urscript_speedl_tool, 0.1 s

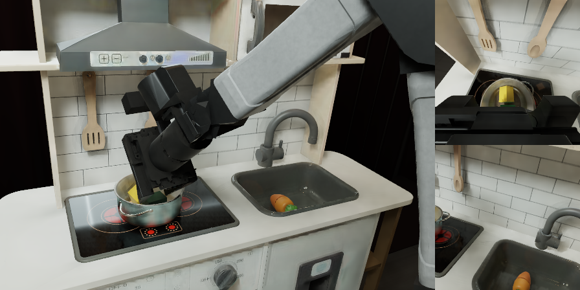R -87 337 554, -44 66 60, 80 0 59, 47. Camera 387, 3 39 92, 100 -6 0

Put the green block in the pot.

speedl(in_tool([0.040, 0.001, -0.040, 0.01, 0.11, 0.02]), a=5)
rq_move(94)
